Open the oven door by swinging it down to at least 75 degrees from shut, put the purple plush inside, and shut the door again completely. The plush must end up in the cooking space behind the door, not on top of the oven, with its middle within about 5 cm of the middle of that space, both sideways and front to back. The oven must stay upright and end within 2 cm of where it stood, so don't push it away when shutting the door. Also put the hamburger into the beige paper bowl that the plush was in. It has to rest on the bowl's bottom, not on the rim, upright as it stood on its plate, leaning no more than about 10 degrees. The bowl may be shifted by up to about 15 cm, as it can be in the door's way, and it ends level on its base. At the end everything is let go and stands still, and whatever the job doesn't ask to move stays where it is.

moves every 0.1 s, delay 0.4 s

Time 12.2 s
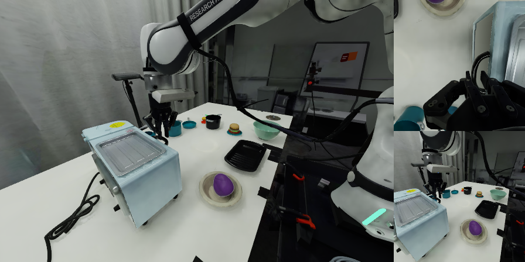C527 R463570360495599491430490430028e578466338

R534520530488501515500
R531515523491501513500
R530519519491501513500
R528522515490500514500
R523519510492500512500
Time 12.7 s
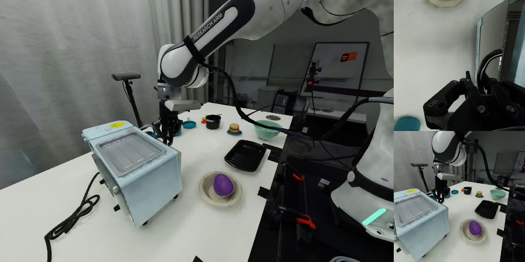C527 R466578368484596479432474432028e580466343

R521526512492501512500
R518532512491501513500
R513529509492501511500
R511532508492501511500
R507530506492501511500
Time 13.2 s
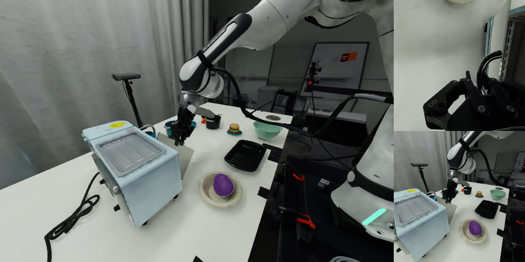C527 R476587376469588463438452438028e585468353

R505528504493502511500
R503523503495502509500
R501519502496502507500
R499514501497501506500
R496510501497502506500
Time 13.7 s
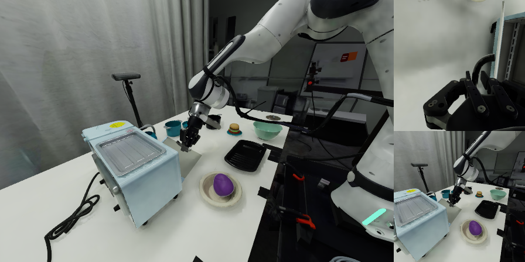C527 R480599378458578453445437445028e587473363

R495508502498502505500
R496507502498502505500
R496506502498502504500
R496506502498502504500
R497505502498502504500
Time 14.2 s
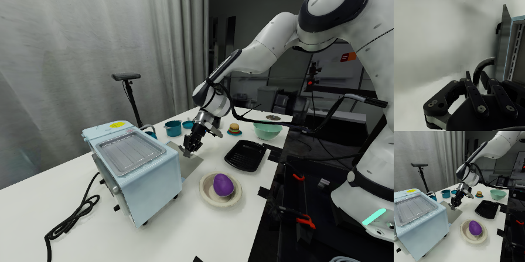C527 R481605378454572448449431449028e588479369

R497502502499501503500
R497499502
R497496502
R497495501
R498494501
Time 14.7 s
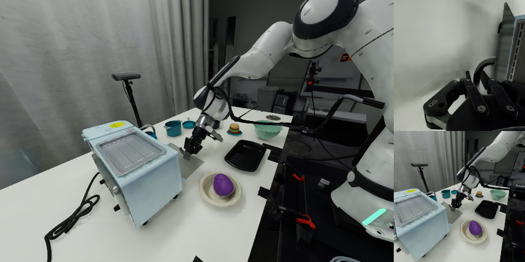C527 R481609378452569446451428451028e589482372

R498495501
R499497500
hold
R502501499
R503502499
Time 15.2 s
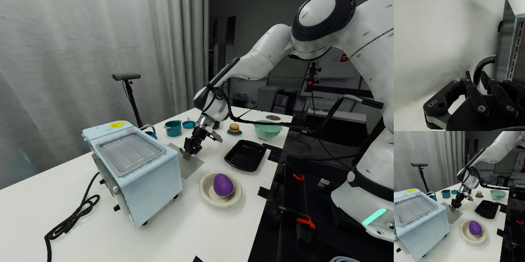C527 R480608379450568446452427452028e589483373

R503502499
R503502499
R503502499
R503501500
R503501500
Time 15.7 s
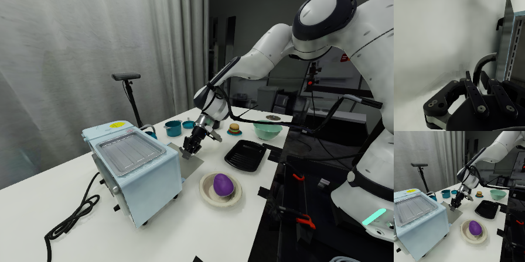C527 R479607379450568447452427452028e590483373

R502501500
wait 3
R508489508
R516479516
R522466515500502495500
R527454509500503491500
R529449493500504483500
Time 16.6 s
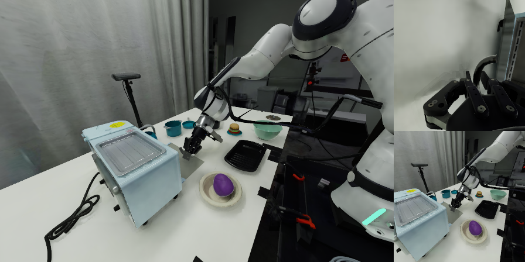C527 R480608380450569447452427451028e591481372

R530448479501505477500
R533457468502506474540
R535466461502507473540
R529478469502505479540
R532485469502505479540
